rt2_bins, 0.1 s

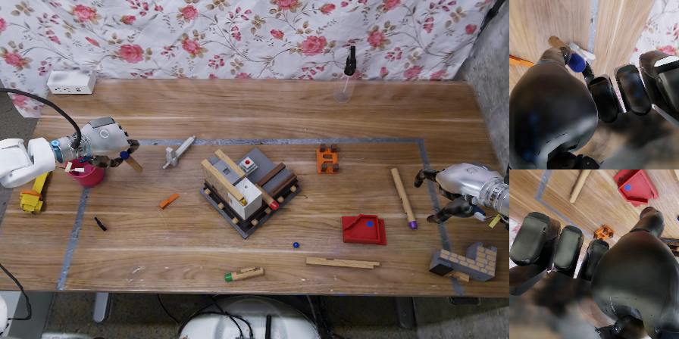R 468 -382 271, -3 26 -97, -99 -11 0, 70, tips -6 -132 242, -7 -217 242, 9 -150 145, 31 -152 139, 49 -153 126. L 634 342 165, 25 1 -97, 77 -61 19, 17, tips -30 158 223, -30 186 222, -17 159 128, 3 163 122, 21 171 111. Camera 109 -12 1041, 49 1 -87, 2 -100 0

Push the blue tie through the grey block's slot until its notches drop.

0 128 128 128 128 128 128 64 128 128 128 128 128 128 128 128 128 128 128 128 128 128 128 125 124 129 114 126 129 255 128 128 128 128 128 128 128 128 128 128 128 128 128 128 128
